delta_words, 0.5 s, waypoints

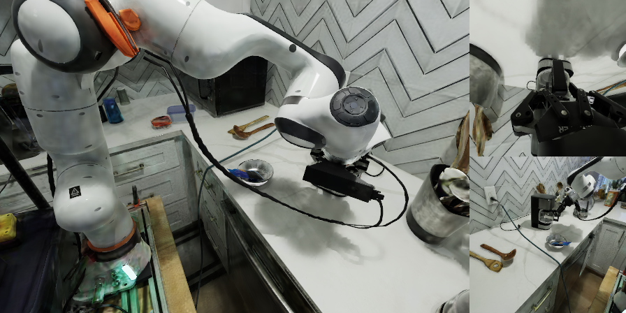R 295 389 486, 33 78 53, -84 -1 54, 54. Camera 516, -1 58 82, 100 2 0

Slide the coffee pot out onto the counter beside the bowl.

R right 6 down 3 away 1 tipnear 1 cw 2 close 44
